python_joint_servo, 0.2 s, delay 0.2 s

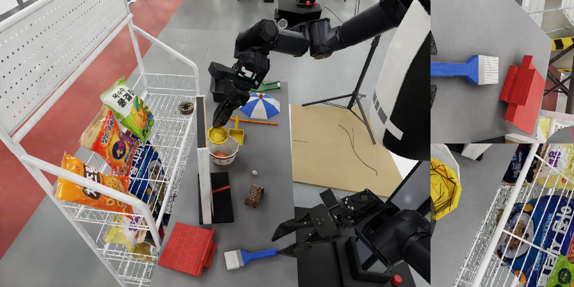R joints -41 -30 32 -97 -89 79 -48, 527 -122 128, 46 20 -86, 42 -91 2, 4. L joints -2 60 -72 -123 54 -24 76, 311 254 46, 78 25 -58, 30 -95 0, 35. Camera 433 588 763, 9 -69 -71, -99 -13 -1
right.servo_j([-0.722, -0.529, 0.560, -1.685, -1.558, 1.372, -0.834])
right.gripper.move(0.004)
left.servo_j([-0.031, 1.055, -1.256, -2.140, 0.935, -0.426, 1.318])
left.gripper.move(0.035)

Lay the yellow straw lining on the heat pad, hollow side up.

right.servo_j([-0.769, -0.563, 0.685, -1.721, -1.642, 1.307, -0.913])
right.gripper.move(0.000)
left.gripper.move(0.034)
